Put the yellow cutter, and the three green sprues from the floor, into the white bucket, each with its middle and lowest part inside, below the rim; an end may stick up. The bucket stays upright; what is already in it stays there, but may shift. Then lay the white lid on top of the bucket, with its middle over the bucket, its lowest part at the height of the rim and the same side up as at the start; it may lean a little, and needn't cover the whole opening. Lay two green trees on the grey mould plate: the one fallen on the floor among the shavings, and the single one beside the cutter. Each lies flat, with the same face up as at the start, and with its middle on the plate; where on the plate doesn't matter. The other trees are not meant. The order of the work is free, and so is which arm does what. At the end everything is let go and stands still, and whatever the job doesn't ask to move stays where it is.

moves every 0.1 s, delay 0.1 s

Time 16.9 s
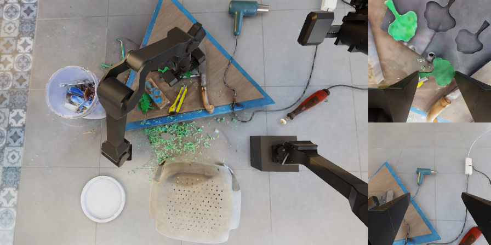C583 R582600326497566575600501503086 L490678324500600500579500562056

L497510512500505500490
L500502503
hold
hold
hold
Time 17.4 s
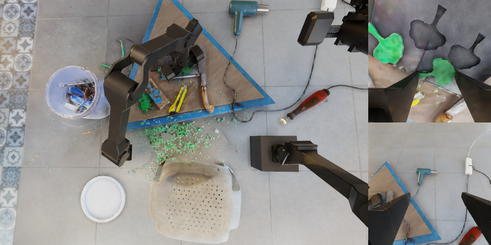C583 R582600326497566575600501503086 L489682329500600500583500555056

hold
L500500500500500500516
L500500500500500500516
L499500500500500500516
hold
L498491499500501500500
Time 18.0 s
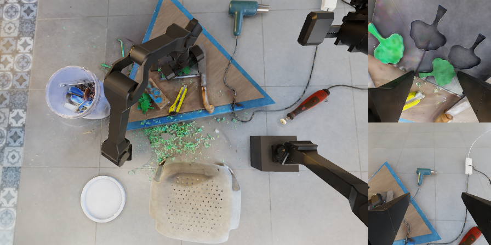C583 R582600326497566575600501503086 L489682329500600500583500556072

L496484496
L492478493501506500480
L487476487501511500480
L488479481500514500492
L490481479500514500509
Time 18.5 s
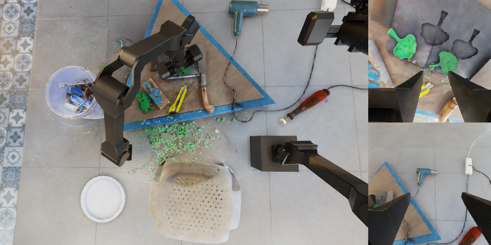C583 R582600326497566575600501503086 L486673326500600500588500547049

L495489486500508500500
L498496495
hold
hold
hold
